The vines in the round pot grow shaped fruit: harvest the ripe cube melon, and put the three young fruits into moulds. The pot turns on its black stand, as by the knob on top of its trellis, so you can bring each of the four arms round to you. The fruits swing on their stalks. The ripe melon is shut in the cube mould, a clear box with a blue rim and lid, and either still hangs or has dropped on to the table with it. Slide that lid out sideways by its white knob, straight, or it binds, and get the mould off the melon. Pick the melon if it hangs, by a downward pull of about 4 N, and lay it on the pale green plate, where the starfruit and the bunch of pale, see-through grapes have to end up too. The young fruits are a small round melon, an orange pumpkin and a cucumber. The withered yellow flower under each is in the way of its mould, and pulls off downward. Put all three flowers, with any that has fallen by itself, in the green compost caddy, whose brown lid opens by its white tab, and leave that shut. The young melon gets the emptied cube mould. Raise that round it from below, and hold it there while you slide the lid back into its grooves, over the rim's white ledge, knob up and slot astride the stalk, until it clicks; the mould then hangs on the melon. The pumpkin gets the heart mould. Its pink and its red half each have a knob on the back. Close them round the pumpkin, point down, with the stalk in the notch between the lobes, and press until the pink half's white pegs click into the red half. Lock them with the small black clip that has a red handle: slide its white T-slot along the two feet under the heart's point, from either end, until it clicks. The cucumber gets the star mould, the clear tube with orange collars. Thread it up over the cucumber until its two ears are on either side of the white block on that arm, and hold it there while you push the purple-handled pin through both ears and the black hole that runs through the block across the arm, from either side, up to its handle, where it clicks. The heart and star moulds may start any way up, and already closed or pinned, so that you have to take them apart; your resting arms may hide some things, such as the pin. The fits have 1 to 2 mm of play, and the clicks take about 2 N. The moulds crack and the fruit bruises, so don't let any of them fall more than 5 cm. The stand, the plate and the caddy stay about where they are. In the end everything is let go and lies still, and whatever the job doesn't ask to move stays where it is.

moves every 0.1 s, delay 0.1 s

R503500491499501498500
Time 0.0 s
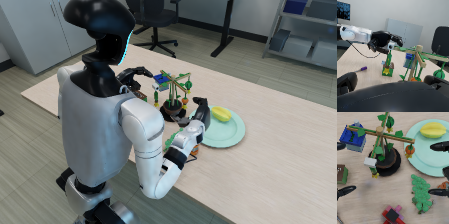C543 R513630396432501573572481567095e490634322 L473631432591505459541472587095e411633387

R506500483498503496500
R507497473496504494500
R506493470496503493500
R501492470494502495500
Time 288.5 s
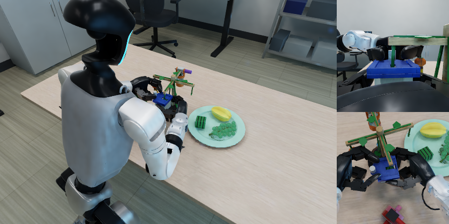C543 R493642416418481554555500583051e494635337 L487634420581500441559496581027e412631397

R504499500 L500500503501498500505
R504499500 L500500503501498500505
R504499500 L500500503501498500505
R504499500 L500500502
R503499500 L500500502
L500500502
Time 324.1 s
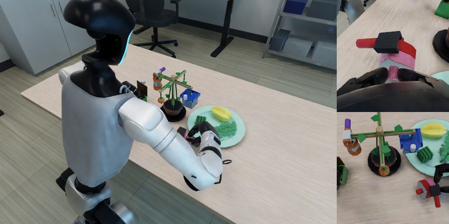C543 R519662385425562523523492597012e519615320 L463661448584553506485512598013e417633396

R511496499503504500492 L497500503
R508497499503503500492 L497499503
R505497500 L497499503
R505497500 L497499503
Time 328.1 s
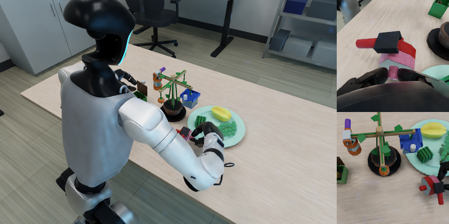C543 R522661385426561528527489596012e518615319 L459644448588548499496509600040e410629400

L511480509504519491523
L511487512504519493530
L511490514504519495524
L509492514504519497530
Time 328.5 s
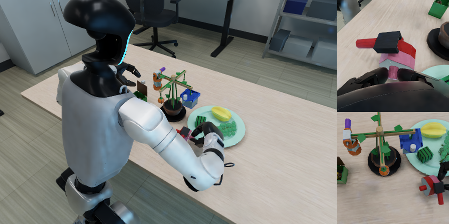C543 R522661385426561528527489596012e518615319 L462637451589541481519503598063e406624405

L507495513504520498524
L502498511504519501521
L500499510504519502515
L496500508504519504511
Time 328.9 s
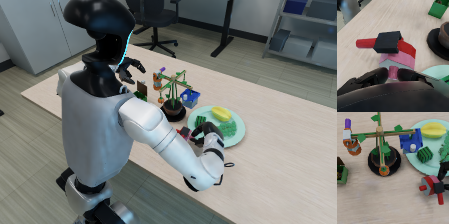C543 R522661385426561528527489596012e518615319 L464636455583541462542498591084e406620411

L493500507504519505508
L491507505503516505506
L490514503502513504505
L492519500501507502505
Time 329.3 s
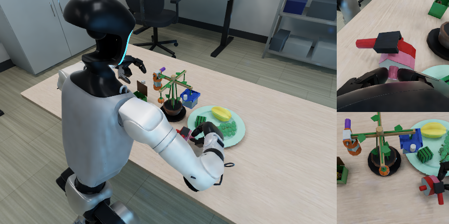C543 R522661385426561528527489596012e518615319 L462638456570548447561498579088e406616414

L494519499501503500505
L497517499
L497516500
L497515500
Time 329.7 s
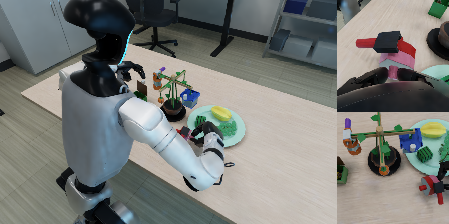C543 R522661385426561528527489596012e518615319 L460645455566550444565499576089e407618414

L497515499
L494511497
L492507495
L490500493
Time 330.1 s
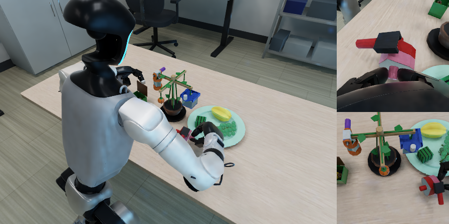C543 R522661385426561528527489596012e518615319 L459651454566550444565499576089e407620412

L491495492
L490492491
L489492492
L490493494
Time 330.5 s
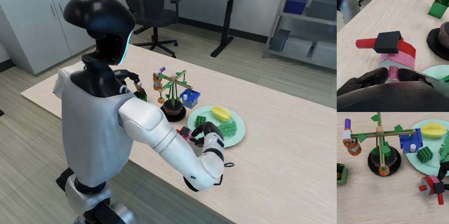C543 R522661385426561528527489596012e518615319 L455652449565551443565500576089e403619409

L492494495
L494495497
L496495500
L497496501
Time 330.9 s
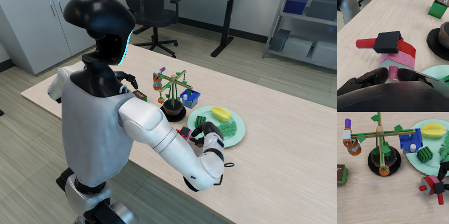C543 R522661385426561528527489596012e518615319 L452652446565551444565500576089e400619406

L496498500
L494499498
L494500497
L496499499
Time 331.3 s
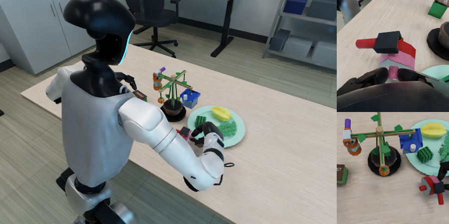C543 R522661385426561528527489596012e518615319 L450653445565551444565499576089e399619404

L498497501
L499496503
L499497503e502504497
L499497503e502504498
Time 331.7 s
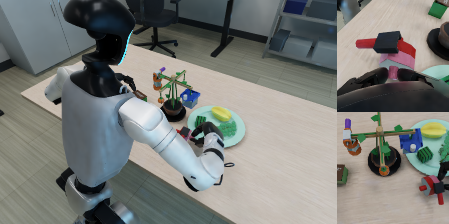C543 R522661385426561528527489596012e518615319 L450653444566550444565499576089e398619403

L499497504
L499496504
L499497504
L499497504
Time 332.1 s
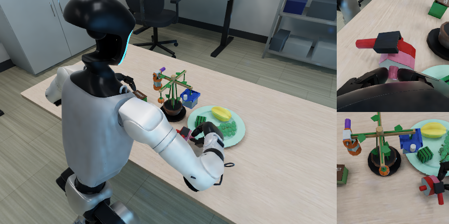C543 R522661385426561528527489596012e518615319 L450653444566550444565498576089e399620403

L499497504
L499497504
L499497504
L499497503
L499497504
L499498503
L499498502
L499498502
L499498502
L499498502
L499498502
L499498502
L499498502
L499498502
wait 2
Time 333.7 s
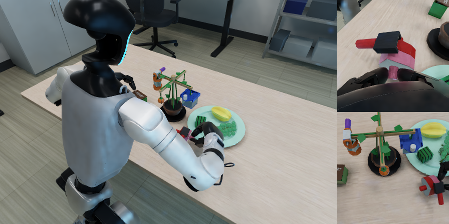C543 R522661385426561528527489596012e518615319 L449652445567550445565498576089e399620403

hold
hold
hold
R500493500 L501493499
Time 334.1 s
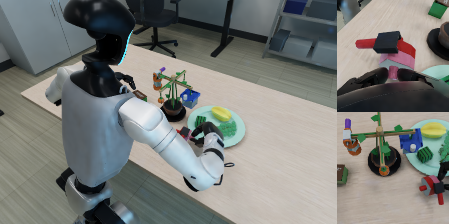C543 R522661385426561528527489596012e519615319 L449652445567550445564498576089e399619403

R500487500 L501486499
R500487504497501507492 L510479491503506497496
R499493506494502513492 L518475483507511493500
R499497506494502512492 L516481485506510494500
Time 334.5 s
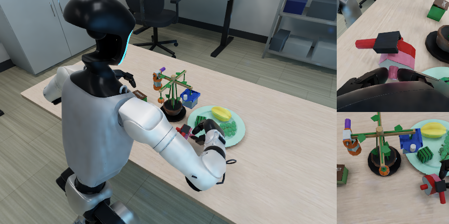C543 R522657385424560527527492596012e519613319 L451648443566550443567496574089e397618403

R498499503495502514492 L516480483507511493491
R496499502494502516492 L518478480508512492492
R497499502496501513492 L515482482507510493494
R495498501496501514492 L516481482508511492489
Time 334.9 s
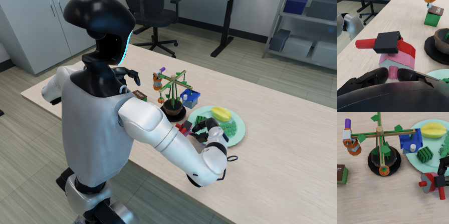C543 R522656387416549525530502595012e520614322 L457641437562549439576485564084e397618402

R493497500496500517492 L517481481509513492491
R491495501497500521492 L521478478511517490485
R491494500498500522492 L522479477511518489489
R490492499499500522492 L521481478511518489485
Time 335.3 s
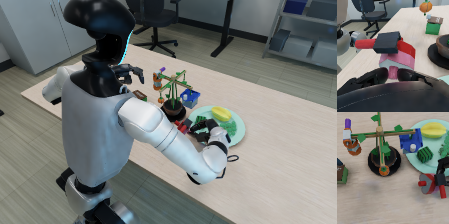C543 R520655387408532523528512595012e520615324 L463633431557550435582470549071e397618403

R489491499500499522492 L519483478511518490490
R488490499501498522492 L518484479511518490485
R489489498501498522492 L517485479511518491489
R489488497502497521492 L516486479510518491485
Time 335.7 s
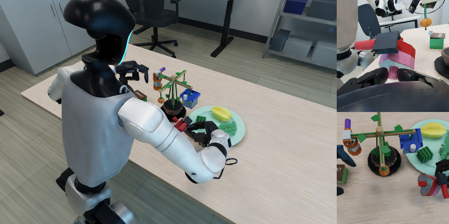C543 R516653386403508522523520595012e519617325 L469627425549553431586455526055e401619406

R488487497503497521492 L515487479510518491489
R488487496503497521492 L514489480511518491489
R489487495504497522492 L513491481511517491493
R489488493504496522492 L513493482512517492500
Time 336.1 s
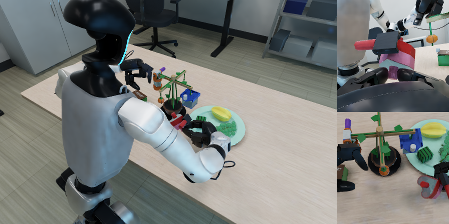C543 R513648385403485519515521597012e518619326 L474622419540558429583444501041e406621410

R489488493505496522492 L513493482512517492500
R493492495503497514492 L514495483512517492500
R496496498502499508492 L515497483512516492500
R498499499500500503492 L517499483512516492500
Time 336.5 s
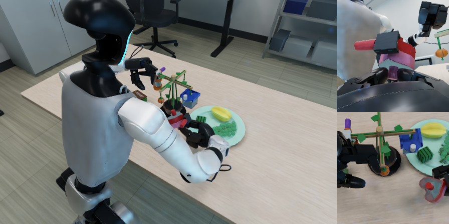C543 R510645383407465514508518598012e517621327 L479619413533565432575438477039e412622413

R498500500 L518501482513516492500
R497500499 L522503481513517492500
R497500499 L524505480513517492500
R498500499 L528507477513517493500
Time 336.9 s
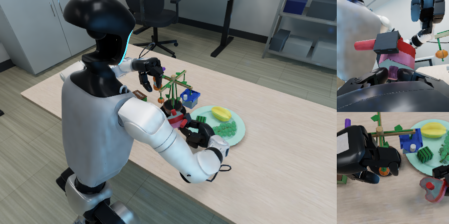C543 R510645383408464514508518598012e517621327 L486618408528573437562436454039e422623416

L528509476512517495500
L519507482508512497500
L515507483508511499500
L514506482507511498500
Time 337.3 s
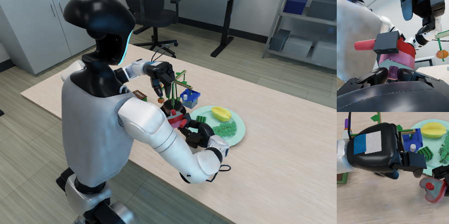C543 R510645383408464514508518598012e517621327 L494620402523579443549440437039e434623418

L516504480508512498500
L511504485505509499500
L509503487505508499500
L508501488504508499500
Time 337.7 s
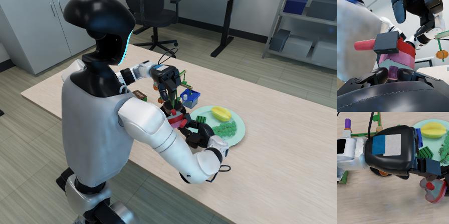C543 R510645383408463514508518598012e517621327 L498622398519583447542445428039e440622417

L508500487505508498500
L506501488504507499500
L506501488504507499500
L506500489504507499500
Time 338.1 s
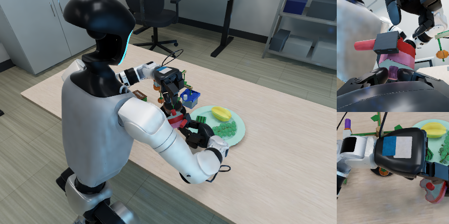C543 R510645383408463514508519598012e516621327 L500623395516585450537448423039e443621417

L506500489503507499500
L504499491502505499500
L503498493501503499500
L502497495
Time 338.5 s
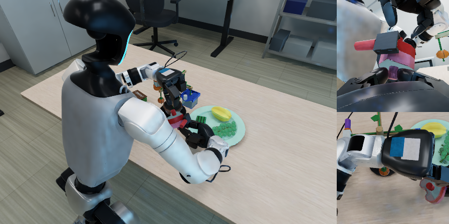C543 R510645383408463514507519598012e516621327 L501624393514587452533451420039e446620417

L502497495500503498500
L502497495
L502497495
L502496495
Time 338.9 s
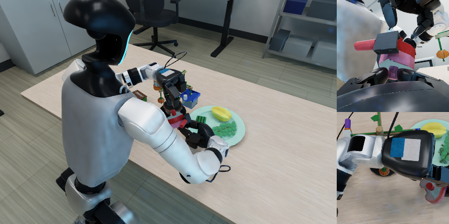C543 R510645383408463514507519598012e516621327 L501624393514587453533451419039e446620417

L502496495
L502496495
L502496495
L502496495
L502496495
L502496495
L502496495
L501497496
L501498497
L500499499
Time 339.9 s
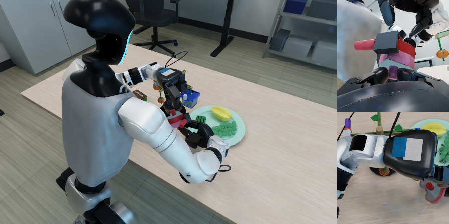C543 R510645383408463514507519598012e516621327 L501623392514587452531450419039e447620417

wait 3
L501505496501501501500
L502510493502501501500
L502513492503501502500
L501510495
